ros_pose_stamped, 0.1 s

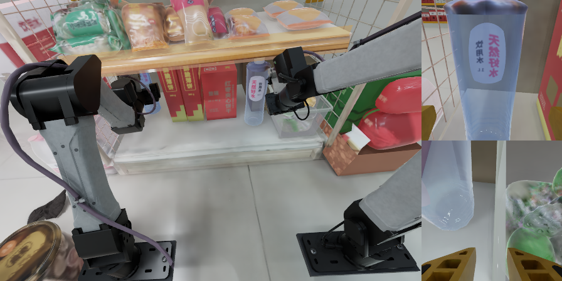R 412 -190 118, 70 -7 -71, 4 -99 14, 24. L 564 314 160, 99 11 -2, 11 -99 0, 91. Camera -94 20 481, 71 5 -70, -3 -100 -9
right_pose: {position: {x: 0.4118, y: -0.1899, z: 0.1178}, orientation: {x: 0.923, y: 0.047, z: 0.378, w: 0.057}}
right_gripper: {position: 0.0244}
left_pose: {position: {x: 0.5635, y: 0.3145, z: 0.1601}, orientation: {x: -0.713, y: -0.042, z: -0.698, w: 0.038}}
left_gripper: {position: 0.0908}

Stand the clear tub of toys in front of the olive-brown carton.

right_pose: {position: {x: 0.4132, y: -0.1944, z: 0.1247}, orientation: {x: 0.919, y: 0.032, z: 0.388, w: 0.066}}
right_gripper: {position: 0.0247}
left_pose: {position: {x: 0.6094, y: 0.3220, z: 0.1605}, orientation: {x: -0.710, y: -0.041, z: -0.701, w: 0.038}}
left_gripper: {position: 0.0913}
